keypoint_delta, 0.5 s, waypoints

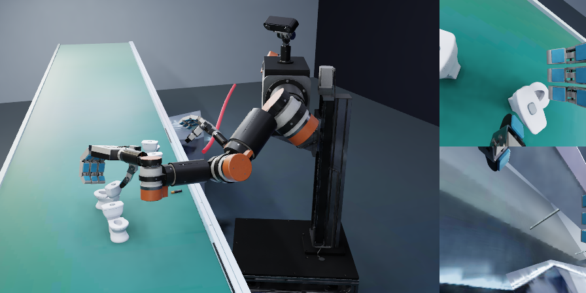R -178 920 2682, -70 71 -10, 9 -4 -99, 141, tips -102 -34 149, -164 -200 127, -135 -219 125, -105 -237 123. L -378 731 1632, -14 97 -18, -96 -9 27, 64, tips -101 58 140, -113 137 143, -84 151 141, -55 163 136. Base. Head 46 40. Camera 840, 0 34 94, 100 0 0

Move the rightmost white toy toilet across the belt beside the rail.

R500500500t500500500 L531459573480493510484500479t500499500i498503500m498503501r498503501 B500500500
